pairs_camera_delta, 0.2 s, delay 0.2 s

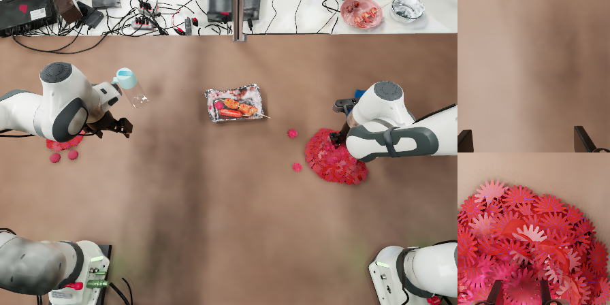R 414 -28 1073, 2 38 93, 100 -9 2, 34. L -382 -57 985, 2 36 93, 100 0 -2, 87. Camera 1070, -2 -36 -93

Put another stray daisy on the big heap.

R: position x=+5 y=+1 z=+1 rotation rx=+1.0 ry=+0.4 rz=-0.5 grip=-34 | L: position x=+0 y=+0 z=+0 grip=+1
